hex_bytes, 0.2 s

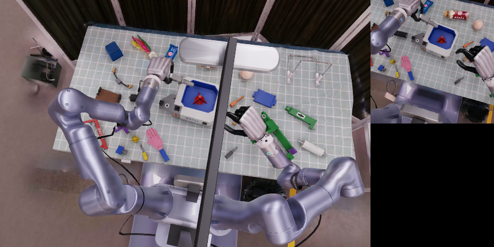R 134 851 261, -94 33 -1, -31 -84 45, 40, tips -31 91 118, -48 122 138, -41 79 80, -55 82 68, -71 77 58. L -57 950 482, 50 87 2, 16 -11 98, 21, tips 9 101 119, 30 116 147, 33 77 94, 46 80 80, 63 78 73. Camera 1177, 0 96 28, 100 0 0

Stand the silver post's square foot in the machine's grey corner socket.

80480781480C81C7FB9CA8008008008008008008008008008008008008008008007717EA8117EF717856FFF800800800800800800800800800800800800800800800
